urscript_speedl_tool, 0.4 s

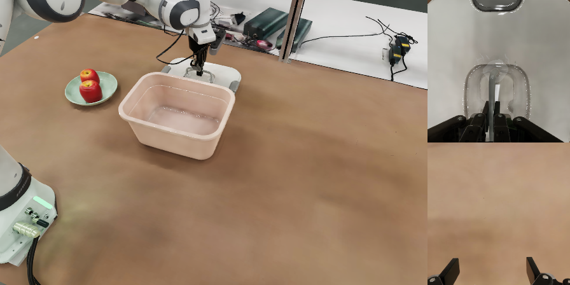R 697 244 505, 2 100 5, 94 0 -35, 87. L -47 688 924, 0 100 0, -33 0 -95, 8. Camera 728, 1 78 63, 100 -1 0

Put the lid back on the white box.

speedl(in_tool([0.000, 0.000, 0.000, 0.00, 0.00, 0.00]), a=5) # right
rq_move(2) # right
speedl(in_tool([0.000, -0.002, -0.231, 0.00, 0.00, 0.00]), a=5) # left
rq_move(254) # left
